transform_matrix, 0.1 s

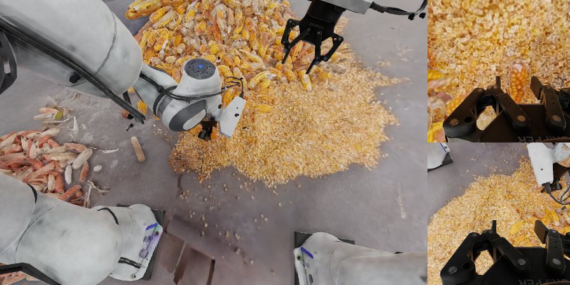R 490 -139 269, -49 23 -84, 42 91 0, 66. L 370 100 30, 1 0 -100, -97 25 -1, 53. Camera 74 3 703, 35 11 -93, 14 -99 -7
right matrix: -0.761 0.422 -0.493 0.490 0.355 0.907 0.228 -0.139 0.543 -0.002 -0.840 0.269; gripper: 0.066
left matrix: -0.253 -0.967 0.011 0.370 -0.967 0.253 0.000 0.100 -0.003 -0.011 -1.000 0.030; gripper: 0.053

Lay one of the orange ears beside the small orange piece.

right matrix: -0.761 0.420 -0.494 0.490 0.354 0.907 0.226 -0.140 0.544 -0.003 -0.839 0.269
left matrix: -0.253 -0.968 -0.002 0.368 -0.968 0.253 0.006 0.097 -0.005 0.004 -1.000 0.024; gripper: 0.012
